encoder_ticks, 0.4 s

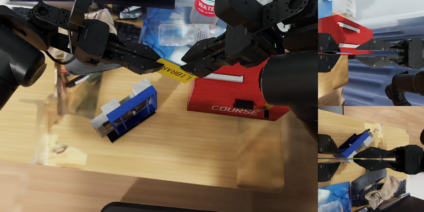R joints -49 -21 39 -118 28 75 103, 444 15 297, 2 62 -79, 100 -4 0, 15. L joints -40 51 -35 -97 39 19 -70, 448 86 275, -4 -93 -37, -100 4 0, 3. Camera 155 49 835, 33 4 -94, 11 -99 0
1486,1805,2486,702,2366,2903,3215,15,1591,2629,1647,942,2496,2268,1249,3

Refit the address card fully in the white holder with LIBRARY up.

1536,1645,2368,599,2237,2918,3195,26,1588,2615,1649,979,2552,2348,1252,0
